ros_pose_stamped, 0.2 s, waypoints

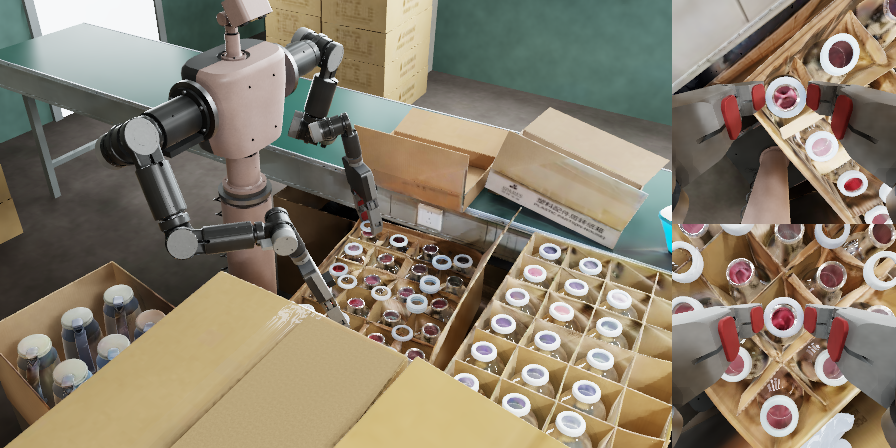R 436 -123 27, 23 32 -92, 80 -61 -1, 55. L 264 325 29, 12 20 -97, 84 -54 0, 55. Camera 1226 -1293 1319, -47 68 -56, 83 56 0
right_pose: {position: {x: 0.4358, y: -0.1230, z: 0.0268}, orientation: {x: -0.878, y: -0.434, z: -0.178, w: 0.095}}
right_gripper: {position: 0.0553}
left_pose: {position: {x: 0.2643, y: 0.3255, z: 0.0288}, orientation: {x: -0.872, y: -0.475, z: -0.102, w: 0.058}}
left_gripper: {position: 0.0551}

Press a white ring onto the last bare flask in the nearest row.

right_pose: {position: {x: 0.4349, y: -0.1218, z: 0.0198}, orientation: {x: -0.876, y: -0.437, z: -0.179, w: 0.095}}
right_gripper: {position: 0.0545}
left_pose: {position: {x: 0.2636, y: 0.3253, z: 0.0208}, orientation: {x: -0.871, y: -0.477, z: -0.100, w: 0.060}}
left_gripper: {position: 0.0545}
